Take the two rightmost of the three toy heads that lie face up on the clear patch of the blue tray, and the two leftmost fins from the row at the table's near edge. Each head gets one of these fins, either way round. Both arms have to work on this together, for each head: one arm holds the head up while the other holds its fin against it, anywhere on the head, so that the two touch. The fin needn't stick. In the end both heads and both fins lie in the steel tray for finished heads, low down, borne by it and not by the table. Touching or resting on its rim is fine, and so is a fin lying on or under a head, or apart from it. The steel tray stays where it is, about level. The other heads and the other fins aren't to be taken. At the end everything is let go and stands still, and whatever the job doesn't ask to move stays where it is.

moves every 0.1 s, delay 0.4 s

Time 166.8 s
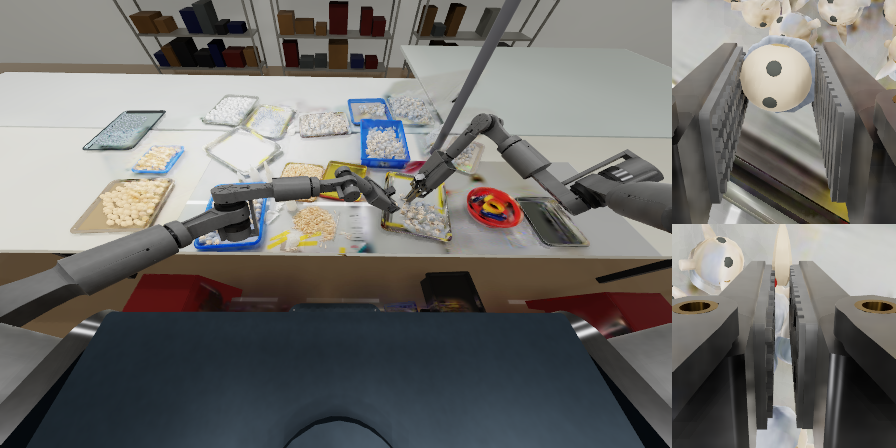C558 R577652378469595495485501599004e638580319 L562651366567571522532500405023e440583317 E500557

R513504528501500495496 L505508504
R514507528500500495496 L504509506e515478503
R509505521500501496496 L502507508
R505508516501501497496 L501507509
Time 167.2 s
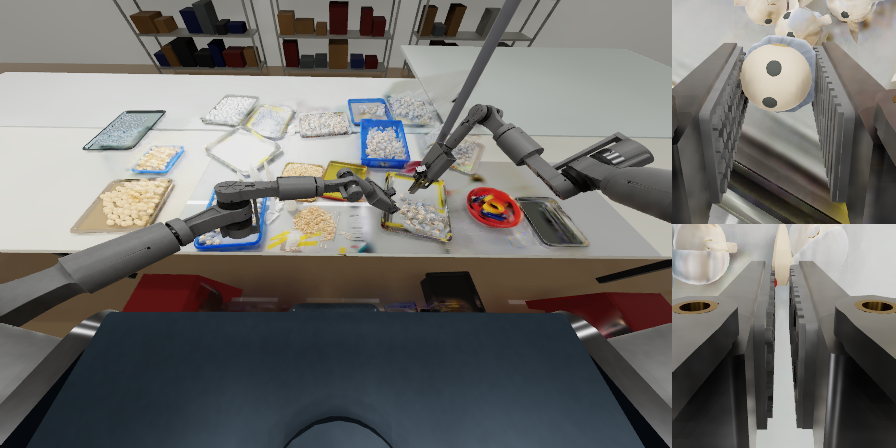C558 R583653389475597496485500599004e631575325 L563653368567571522531500405023e443581317 E500557

R505512513 L501508510
R505513511500500498496 L503509508
R505510509 L502507507
R502506507 L501504506
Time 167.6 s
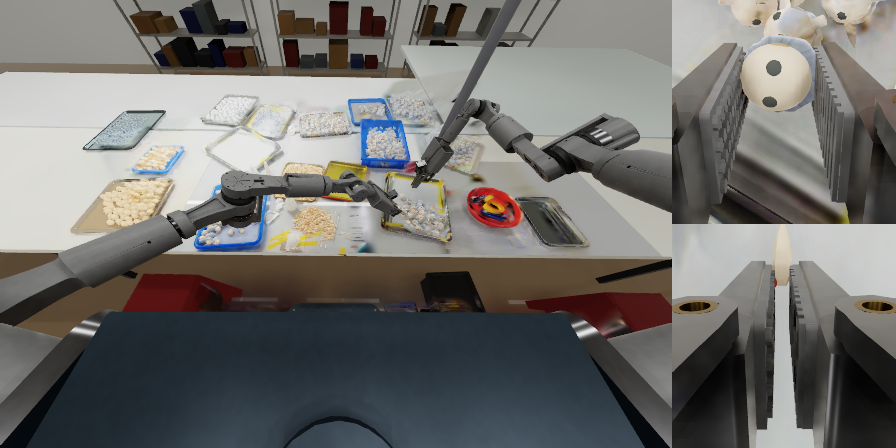C558 R589655401482598497486500599004e620567332 L566657368567571521531499405023e449575317 E500557

R501505504500500499496 L499503506
R501507503 L499504506
R500506502 L499504506e505494501
R501506502 L499504506
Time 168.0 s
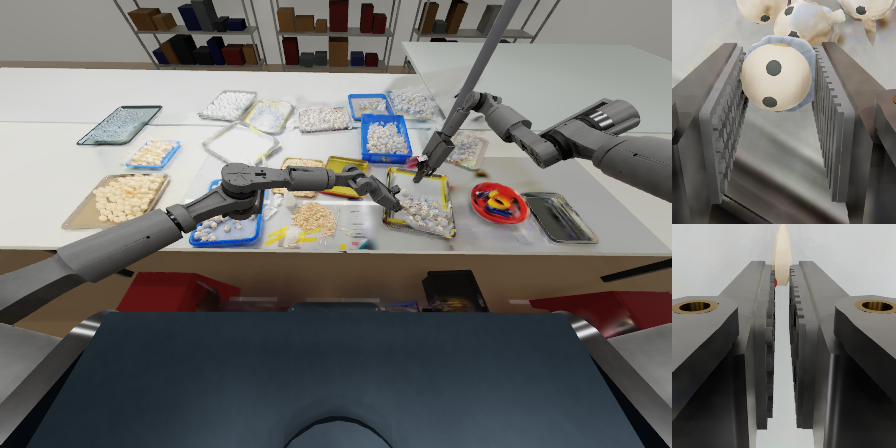C557 R593652408485599497485500599004e616560338 L569652373567571521531499405023e453570321 E500557

R502506502 L498503507
R500505502 L498503506
R501505502 L498503507
R500503501 L498502506
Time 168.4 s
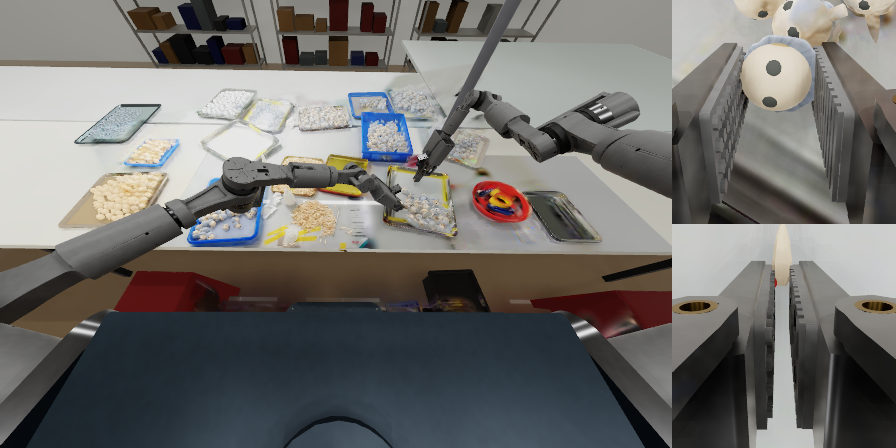C557 R594652407485599498486500599004e612558337 L569652370567571521530499405023e454567319 E500557

L498501505
L498500506
L497500506
L498500506
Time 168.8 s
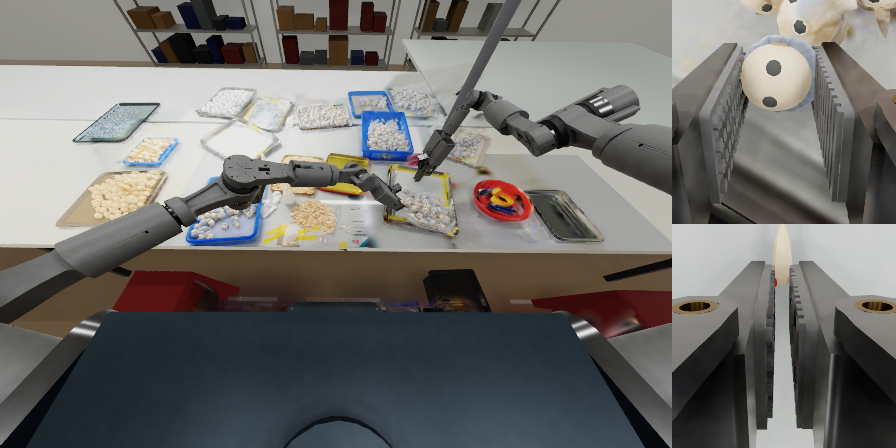C557 R588651409485599497485500599004e604554339 L563651372567571522532499405023e450565318 E500557

L499500504
L499500502
hold
hold
